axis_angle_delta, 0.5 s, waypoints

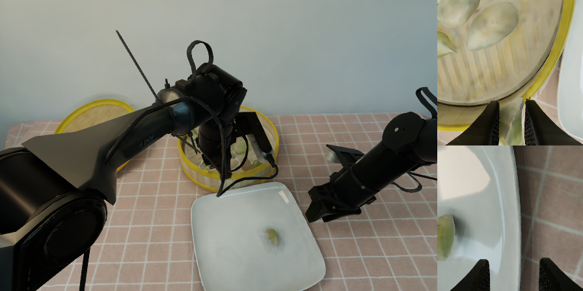R 308 -153 63, -3 42 -91, 19 -89 -42, 31. L 415 54 110, 27 9 -96, -91 -29 -28, 15. Camera 39 31 547, 69 2 -72, -1 -100 -3

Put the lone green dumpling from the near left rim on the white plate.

right position: 0.0 0.0 0.0; rotation: -0.40 -0.76 0.52 0.1; gripper: 3.2
left position: -9.1 -2.6 0.4; rotation: -0.25 0.12 0.96 45.6; gripper: 0.0
